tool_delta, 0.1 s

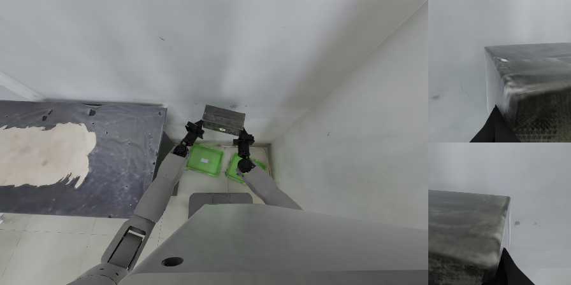R 158 661 348, 2 -5 100, 100 -2 -2, 0. L -60 664 396, 49 -4 87, 87 3 -49, 0. Base. Camera 1422, 1 93 37, 100 -1 0

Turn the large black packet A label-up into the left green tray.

R483503506502507499500 L483501506500507502500 B500500500
